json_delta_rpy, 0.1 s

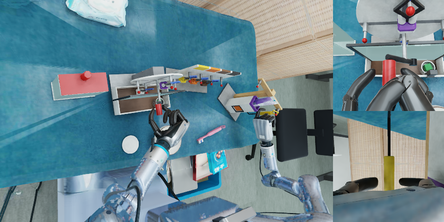R 357 -501 160, 67 -68 -30, 71 70 1, 33, tips -8 96 116, -25 122 142, -25 80 84, -39 82 69, -57 80 61. L 377 108 176, 57 16 -81, 12 -99 -11, 37, tips 28 91 118, 56 121 141, 46 80 85, 53 84 62, 67 80 48. Camera 347 493 797, 4 -56 -83, -4 -83 55

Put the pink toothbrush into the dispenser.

{"right": {"position": {"x": -5.5, "y": 6.2, "z": 2.8}, "grip": 0.37}, "left": {"position": {"x": -5.4, "y": -1.5, "z": 3.8}, "rotation": {"roll": 0.2, "pitch": -0.1, "yaw": 0.0}, "grip": 0.42}}
